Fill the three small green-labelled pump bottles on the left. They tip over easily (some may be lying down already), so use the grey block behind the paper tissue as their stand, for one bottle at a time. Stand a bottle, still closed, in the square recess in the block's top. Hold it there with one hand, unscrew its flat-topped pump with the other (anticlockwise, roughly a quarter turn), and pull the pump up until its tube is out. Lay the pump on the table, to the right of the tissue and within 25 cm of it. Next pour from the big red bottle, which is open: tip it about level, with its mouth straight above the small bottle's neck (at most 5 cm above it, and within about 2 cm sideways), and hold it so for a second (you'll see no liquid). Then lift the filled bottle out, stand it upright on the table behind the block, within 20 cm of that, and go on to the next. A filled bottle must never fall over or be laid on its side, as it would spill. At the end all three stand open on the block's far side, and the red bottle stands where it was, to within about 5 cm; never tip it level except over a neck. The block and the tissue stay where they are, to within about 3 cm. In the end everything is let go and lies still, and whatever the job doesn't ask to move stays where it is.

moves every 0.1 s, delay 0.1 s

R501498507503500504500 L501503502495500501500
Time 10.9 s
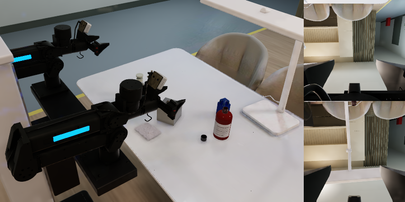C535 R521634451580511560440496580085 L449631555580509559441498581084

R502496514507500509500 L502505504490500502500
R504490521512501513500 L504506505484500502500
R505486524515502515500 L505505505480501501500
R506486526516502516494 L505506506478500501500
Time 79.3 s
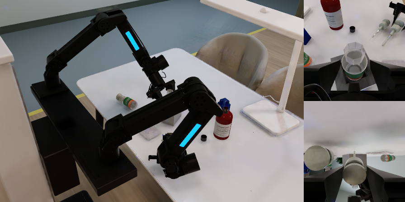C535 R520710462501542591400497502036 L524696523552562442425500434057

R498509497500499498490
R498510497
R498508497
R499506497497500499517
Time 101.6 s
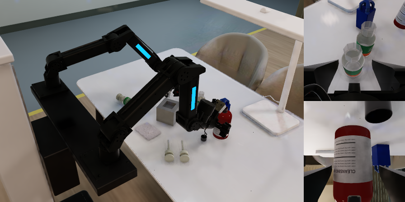C535 R576700495568548556437499578081 L551706557573563474466500406066

R481467485503501499500 L485482503507507498500
R487476490 L488491500505506499500
R491472497505502502500 L491495500507507498500
R491464501508504506500 L490499499509509498500
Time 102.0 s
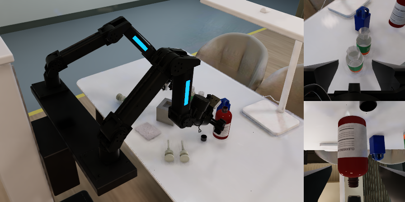C535 R569690489568547556438496578081 L547699559573563474460508409066

R491458503510505507500 L488501499511511498500
R490461505511505509500 L488499501512511497500
R490463504511505510500 L487499501513512497500
R491464504510505510500 L488499500512511497500
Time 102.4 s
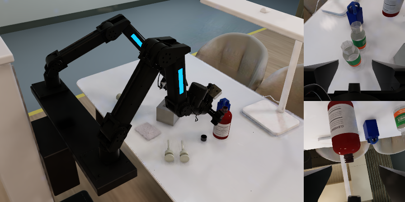C535 R566676490567546558444480580081 L542700558571566473450520416066

R490464505511505510500 L488499500512512497506
R489464506511506511500 L488499501513512497506
R490467505510505510500 L489499501512511497500
R491467505510506511496 L488500501512511497500
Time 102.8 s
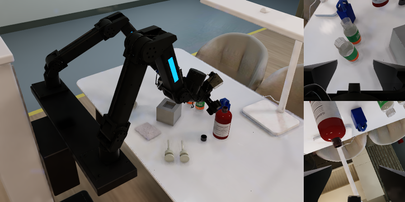C535 R562663492565546561453462579081 L538700558569567473440533427071

R491464505511506511500 L487500501513513497500
R492468505509506509500 L489499502512511497500
R491467504510506510500 L488499502512512496500
R490465504511507512500 L486500501513513496500
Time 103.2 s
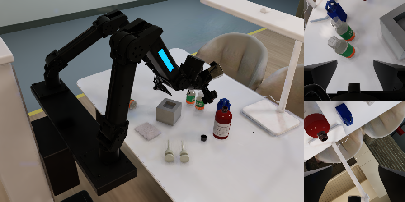C535 R559651495562547563464446576080 L533701558567569473431543441071

R493469504509506509500 L490499502511511496500
R491470504509506510500 L490498502512512496500
R489468504511507512500 L487498501513515496500
R493472503509506509500 L490498501511512496500
